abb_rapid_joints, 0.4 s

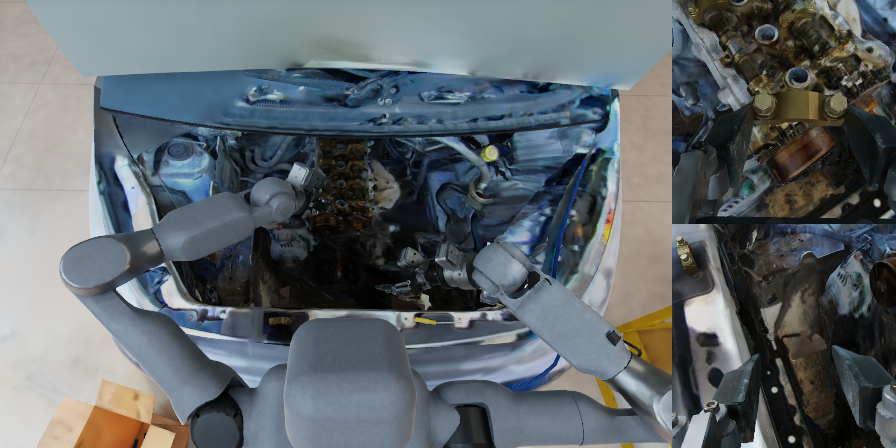R joints -65 -10 50 132 80 -42 -41, 314 -94 1038, 18 68 -71, 97 -25 0, 48. L joints 118 50 -91 -105 -130 34 -25, 569 52 980, 51 -35 -79, -55 -83 1, 54. Camera -32 22 1986, 46 0 -89, 1 -100 1
T_ROB_R: MoveAbsJ [-64.6,-9.8,50.0,131.9,79.6,-41.5,-40.6], vmax, fine, tool0;
T_ROB_R: g_MoveTo 48.3;
T_ROB_L: MoveAbsJ [118.4,50.1,-90.7,-105.4,-130.1,33.8,-25.4], vmax, fine, tool0;
T_ROB_L: g_MoveTo 53.8;

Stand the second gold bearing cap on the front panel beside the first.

T_ROB_R: g_MoveTo 49.3;
T_ROB_L: MoveAbsJ [108.0,37.1,-84.6,-118.1,-105.6,39.5,5.7], vmax, fine, tool0;
T_ROB_L: g_MoveTo 12.7;
